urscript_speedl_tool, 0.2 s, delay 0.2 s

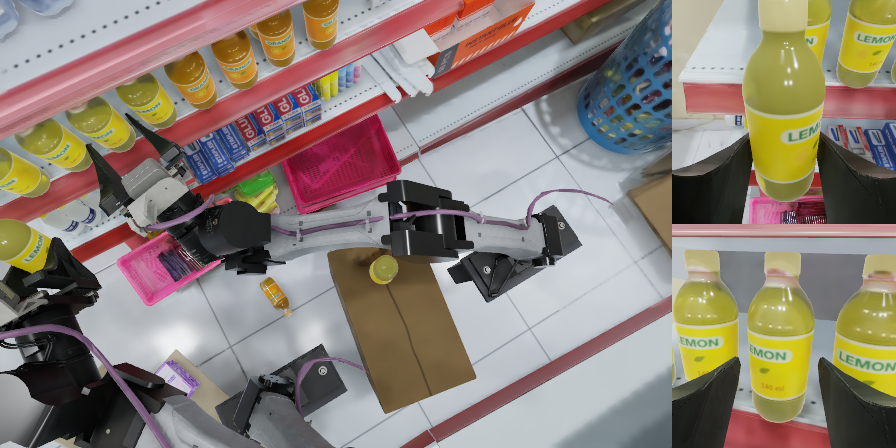R -285 482 219, -59 -49 64, 75 -3 67, 59. L -369 497 68, -50 -1 87, 87 -1 50, 45. Camera 1229, 0 98 21, 100 0 0

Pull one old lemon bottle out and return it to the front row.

speedl(in_tool([-0.002, 0.000, 0.003, 0.00, 0.00, 0.00]), a=5) # right
rq_move(84) # right
speedl(in_tool([0.000, 0.000, 0.000, 0.00, 0.00, 0.00]), a=5) # left
rq_move(255) # left
